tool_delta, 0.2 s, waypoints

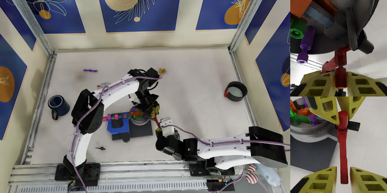R 65 891 346, -34 55 77, 92 3 39, 14. L 36 870 413, 39 86 -33, 62 1 78, 12. Camera 977, -1 86 51, 100 1 0

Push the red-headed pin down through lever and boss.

R500500500500501502507 L503500505501499500488
